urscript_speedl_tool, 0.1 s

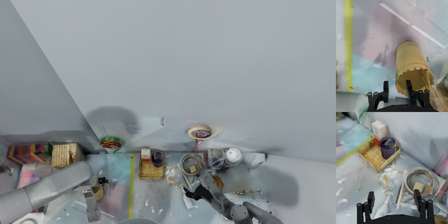R 85 1129 258, -58 56 59, 71 0 70, 70. L -312 1150 261, -2 99 11, -97 0 -26, 31. Camera 1278, -1 89 46, 100 2 0

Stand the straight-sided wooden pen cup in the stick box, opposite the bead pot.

speedl(in_tool([0.000, 0.000, 0.000, 0.00, 0.00, 0.00]), a=5) # right
rq_move(2) # right
speedl(in_tool([0.000, -0.002, 0.046, 0.00, 0.00, 0.00]), a=5) # left
rq_move(147) # left
